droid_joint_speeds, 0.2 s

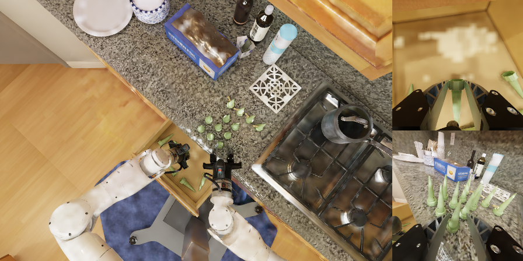R joints -46 -83 19 -100 59 40 -56, 506 187 53, 81 40 -42, 51 -83 20, 38. L joints 45 -12 -15 -98 -71 36 -8, 418 315 -147, 35 -26 -90, -47 -88 7, 31. Camera 397 250 952, 13 7 -99, 51 -86 0

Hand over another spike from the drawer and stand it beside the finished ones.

[0.27, 0.76, -0.90, -0.45, -1.01, -0.52, 0.53, 0.56, -0.17, 0.10, -0.24, -0.41, -1.02, 0.62, 0.66, 1.00]
